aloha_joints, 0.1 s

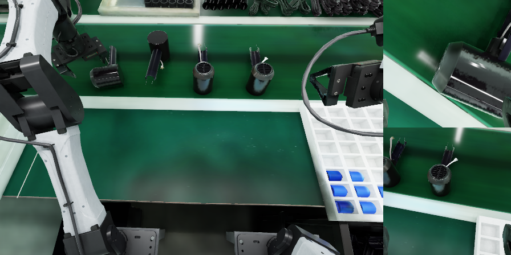R joints -26 67 68 -46 -30 -26, 322 -269 282, 77 17 -61, 21 -98 0, 98. L joints 16 144 146 -81 -5 -22, 497 363 114, 15 13 -98, 63 -78 -1, 97. Camera 55 5 571, 45 3 -89, 3 -100 -1
[0.288, 2.522, 2.551, -1.418, -0.087, -0.387, 0.99, -0.461, 1.173, 1.185, -0.794, -0.518, -0.460, 1.00]

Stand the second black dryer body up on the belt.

[0.311, 2.458, 2.479, -1.380, -0.011, -0.612, 1.00, -0.461, 1.173, 1.185, -0.794, -0.518, -0.460, 1.00]
